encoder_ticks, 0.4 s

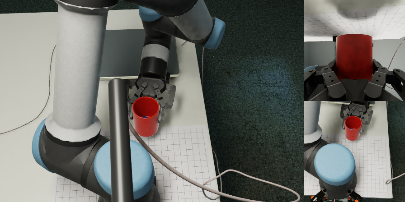R joints -210 -66 120 -70 -107 -5, 210 -49 93, -94 19 -27, -20 -98 0, 64. Camera -338 -38 918, 58 -3 -81, -5 -100 0
-336,1293,3410,1254,825,1989,64

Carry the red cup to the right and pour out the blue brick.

-485,1300,3411,1233,754,1964,24
